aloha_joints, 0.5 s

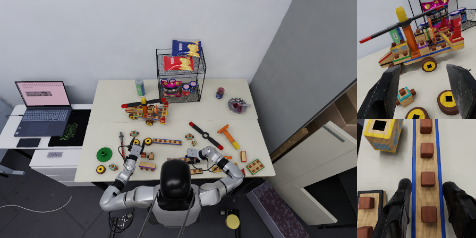R joints -45 -59 52 -4 31 15 53, 252 -69 42, -2 71 -70, 100 4 1, 31. L joints 4 66 -13 -20 -39 -8 15, 333 216 154, 98 -19 -3, -19 -93 -31, 49. Camera -157 8 1169, 53 -2 -85, -1 -100 2
[0.066, 1.146, -0.225, -0.356, -0.681, -0.137, 0.264, 0.59, -0.781, -1.024, 0.910, -0.066, 0.540, 0.262, 0.920, 0.37]

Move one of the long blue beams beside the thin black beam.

[0.066, 1.146, -0.225, -0.356, -0.681, -0.137, 0.264, 0.60, -0.761, -1.018, 0.921, -0.073, 0.528, 0.269, 0.890, 0.00]
